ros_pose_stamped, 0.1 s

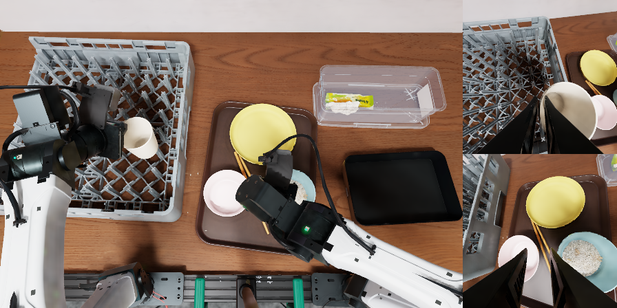R 237 -28 124, 62 18 -76, -1 -97 -24, 33. L 327 272 215, 60 -21 -77, -24 -97 7, 9. Camera 63 34 791, 34 1 -94, 0 -100 -1
right_pose: {position: {x: 0.2365, y: -0.0279, z: 0.1238}, orientation: {x: -0.937, y: 0.044, z: -0.328, w: 0.113}}
right_gripper: {position: 0.0332}
left_pose: {position: {x: 0.3268, y: 0.2719, z: 0.2149}, orientation: {x: 0.935, y: -0.100, z: 0.331, w: 0.075}}
left_gripper: {position: 0.0095}

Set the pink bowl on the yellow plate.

right_pose: {position: {x: 0.2332, y: -0.0239, z: 0.1134}, orientation: {x: -0.937, y: 0.030, z: -0.332, w: 0.103}}
right_gripper: {position: 0.0319}
left_pose: {position: {x: 0.3265, y: 0.2717, z: 0.2147}, orientation: {x: 0.935, y: -0.100, z: 0.331, w: 0.075}}
left_gripper: {position: 0.0000}
